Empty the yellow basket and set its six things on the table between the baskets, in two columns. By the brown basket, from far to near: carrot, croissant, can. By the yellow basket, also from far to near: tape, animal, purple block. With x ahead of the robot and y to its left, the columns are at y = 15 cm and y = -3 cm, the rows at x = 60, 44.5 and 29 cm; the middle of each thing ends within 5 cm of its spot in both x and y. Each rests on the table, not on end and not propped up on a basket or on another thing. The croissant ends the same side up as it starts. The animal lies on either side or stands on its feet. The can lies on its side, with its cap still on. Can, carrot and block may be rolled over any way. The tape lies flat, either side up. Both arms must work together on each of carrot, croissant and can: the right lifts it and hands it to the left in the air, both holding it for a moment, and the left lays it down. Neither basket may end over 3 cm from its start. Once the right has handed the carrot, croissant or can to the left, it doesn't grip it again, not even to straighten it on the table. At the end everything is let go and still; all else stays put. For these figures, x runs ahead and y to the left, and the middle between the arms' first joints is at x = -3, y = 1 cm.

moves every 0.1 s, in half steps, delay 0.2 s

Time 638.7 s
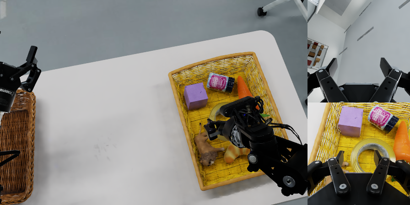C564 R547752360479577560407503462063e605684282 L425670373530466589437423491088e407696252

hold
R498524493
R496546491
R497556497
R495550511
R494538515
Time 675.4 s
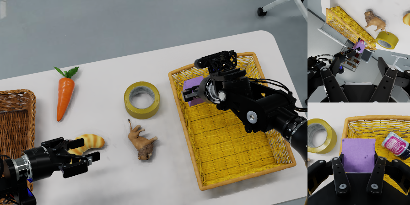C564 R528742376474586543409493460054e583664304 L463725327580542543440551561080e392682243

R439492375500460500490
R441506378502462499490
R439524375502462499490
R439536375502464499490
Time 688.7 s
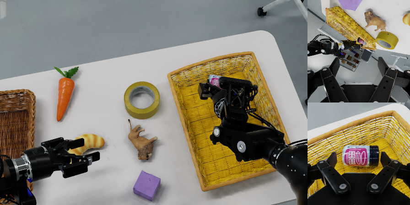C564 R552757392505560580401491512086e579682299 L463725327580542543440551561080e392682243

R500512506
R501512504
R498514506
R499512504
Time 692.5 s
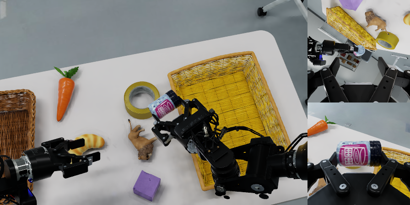C564 R501734358446542573425514436081e584669303 L463726328580543543440551561080e392679246

R402492433512458493490e471512507 L541506547492498498500
R430488453510468494490e483510501 L539504540
R451488468507480496490 L533502532496500499500
R477492485505490497490 L517502515
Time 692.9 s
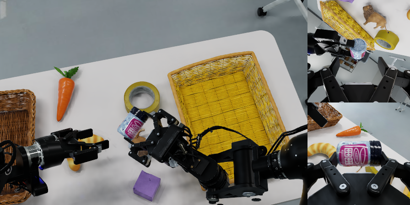C564 R484733346430540560445524420081e579669305 L468727335579544543439554558080e396680252

R489494495 L509500505e505492512
Le500490506
hold
hold
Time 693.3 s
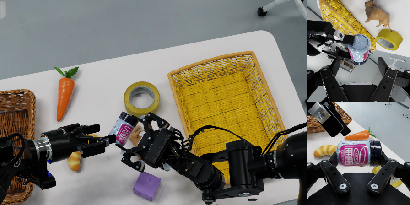C564 R479732342427539556451526417081e577669305 L472727338579544542439555557080e398680256

hold
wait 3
L516510511
L534518520
L552524521
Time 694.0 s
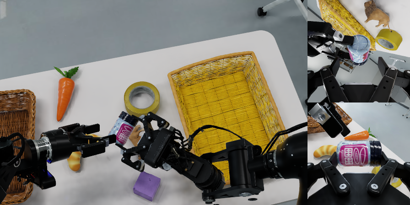C564 R479732342427539556451527417081e577669305 L472728339579544543438555557080e400680257

L556526524
L545522519
L536516512
L519510505500502500460
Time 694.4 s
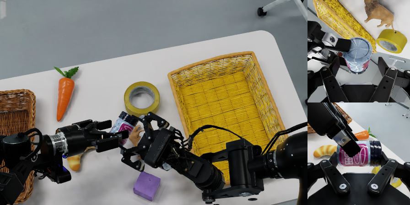C564 R479732342427539556451527417081e577669305 L481732344579544543439555557080e405683262

L510504501500502500460
L504500499500502500460
L502500501500500500460
L502500499500500500460
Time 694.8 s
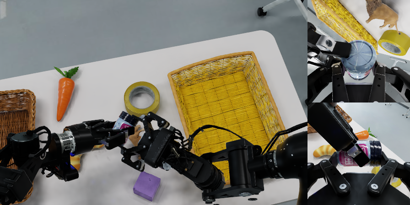C564 R479732343427540556451527417081e577669305 L483733345579544542439555557052e408684264

L502500499500500500460
hold
hold
hold
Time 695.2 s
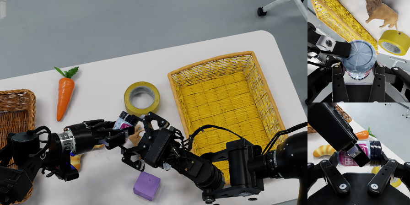C564 R479732343427540556451527417081e577669305 L483733345579544542439555557052e408684264

hold
R500500500500500500514
R500500500500500500507
R500500500500500500506
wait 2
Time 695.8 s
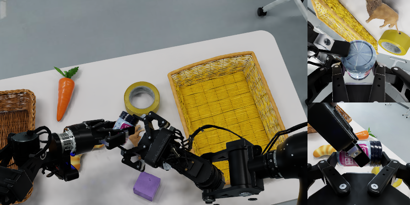C564 R479732343427540556451527417086e578669305 L483733345579544542439555557052e408684264

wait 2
R519490484
R537478471
R560470456 L488514482506504508490
R572464450e583480471 L475526464512506516490
R564470456e578490468 L451538439515508527490
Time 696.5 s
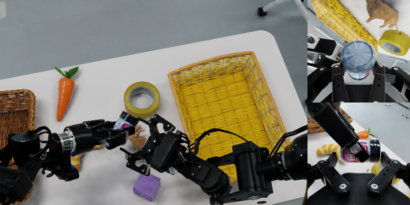C564 R484729338427539556451527417086e582667304 L483734344579544542439554558052e407684263

R555478468 L439542421520510533490
R530490483 L428548407521512537490
R512500495 L424554400518514540490
R504504499e514518487 L425558402515516544490
